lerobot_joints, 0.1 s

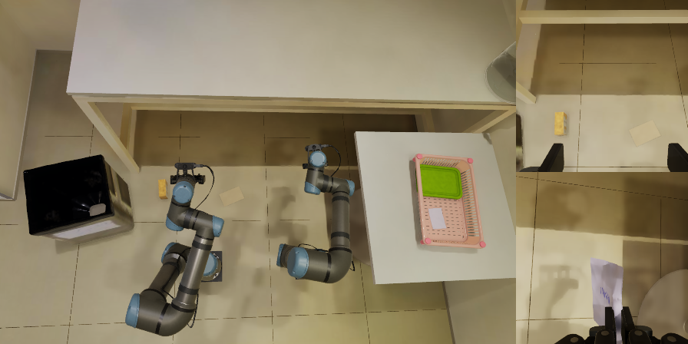R joints 78 -99 114 -120 -99 -17, 486 -287 619, 23 -22 -95, 5 -97 23, 8. L joints 72 -127 111 -102 -80 -16, 376 351 797, 51 1 -86, 1 -100 -1, 88. Camera -122 195 2373, 31 -10 -95, -3 -100 9
{"right_j1.pos": 78.4, "right_j2.pos": -98.6, "right_j3.pos": 114.3, "right_j4.pos": -119.9, "right_j5.pos": -99.3, "right_j6.pos": -17.2, "right_grip.pos": 10, "left_j1.pos": 72.2, "left_j2.pos": -126.7, "left_j3.pos": 110.6, "left_j4.pos": -101.9, "left_j5.pos": -79.8, "left_j6.pos": -15.7, "left_grip.pos": 100}

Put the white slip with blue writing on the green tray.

{"right_j1.pos": 73.6, "right_j2.pos": -104.2, "right_j3.pos": 111.5, "right_j4.pos": -114.0, "right_j5.pos": -98.7, "right_j6.pos": -22.6, "right_grip.pos": 0, "left_j1.pos": 72.2, "left_j2.pos": -126.7, "left_j3.pos": 110.6, "left_j4.pos": -101.9, "left_j5.pos": -79.8, "left_j6.pos": -15.7, "left_grip.pos": 100}
